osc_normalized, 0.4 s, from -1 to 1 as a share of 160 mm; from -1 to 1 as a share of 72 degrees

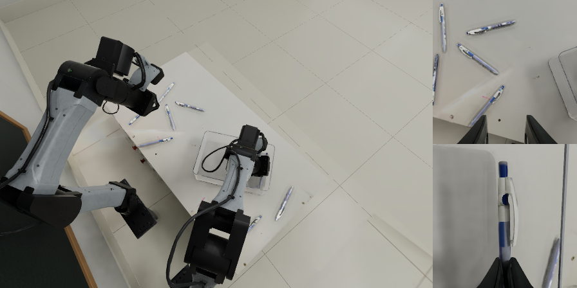R 432 -33 59, 47 -27 -84, 47 -73 50, 7. L 254 304 275, 47 13 -87, 26 -97 0, 30. Camera 134 -118 809, 29 33 -90, 75 -67 0

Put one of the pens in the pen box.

[0.019, -0.042, -0.093, -0.001, -0.002, 0.004, 0.94, 0.000, 0.000, 0.000, 0.000, 0.000, 0.000, 0.39]
